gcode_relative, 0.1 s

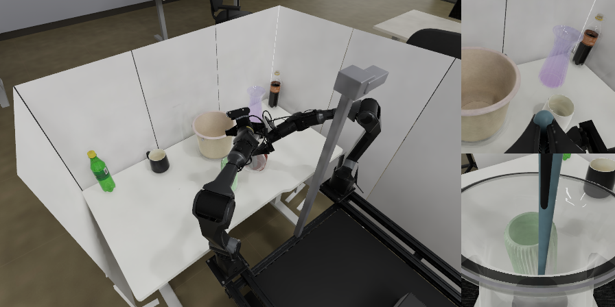R 268 -8 240, 31 84 -44, 93 -37 -6, 76. L 293 15 360, 73 -53 -42, -49 -84 21, 2. Camera -351 527 1049, 57 -39 -72, -57 -82 0

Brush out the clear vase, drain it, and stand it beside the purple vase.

T1 G91 G1 X0.0 Y0.0 Z0.0 A0.0 B0.0 C0.0 S36.0
T2 G91 G1 X-1.0 Y-0.4 Z-3.1 A0.0 B0.0 C0.0 S0.0
